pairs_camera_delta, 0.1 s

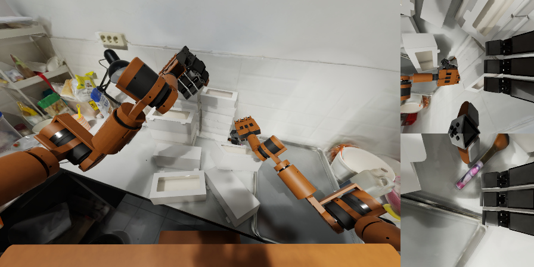R 273 59 909, 20 86 46, -78 42 -46, 39, tips -135 -54 129, -138 -98 129, -115 -126 126, -94 -153 115. L 7 -204 572, 77 50 40, -50 7 86, 46, tips -133 60 128, -139 112 128, -116 140 126, -90 162 115. Base. Head 0 45. Camera 708, 0 -72 -70

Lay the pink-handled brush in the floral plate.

R: position x=+1 y=+2 z=+1 rotation rx=-0.1 ry=+0.2 rz=+0.1 grip=-1 thumb thumb_x=+0 thumb_y=-1 thumb_z=-1 index index_x=+0 index_y=+0 index_z=+0 middle middle_x=+0 middle_y=+0 middle_z=+0 ring ring_x=+0 ring_y=+0 ring_z=+0 | L: rotation rx=-0.1 ry=+0.0 rz=+0.0 grip=-1 thumb thumb_x=+0 thumb_y=+0 thumb_z=+0 index index_x=+0 index_y=+0 index_z=+0 middle middle_x=+0 middle_y=+0 middle_z=+0 ring ring_x=+0 ring_y=+0 ring_z=+0 | base forward=+0 left=+0 turn_left=+0.0
